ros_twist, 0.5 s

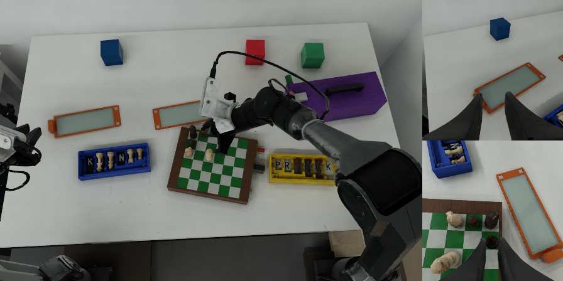R 333 -1 81, 16 57 -81, 98 -21 5, 12. L 328 403 116, 81 -33 -49, -38 -93 0, 23. Camera 0 -1 853, 37 -1 -93, -3 -100 0

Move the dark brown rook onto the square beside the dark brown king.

right_twist: {linear: {x: -0.004, y: 0.002, z: -0.017}, angular: {x: -0.01, y: 0.03, z: 0.02}}
right_gripper: {position: 0.000}
left_twist: {linear: {x: 0.000, y: 0.000, z: 0.000}, angular: {x: 0.00, y: 0.00, z: 0.00}}
left_gripper: {position: 0.024}
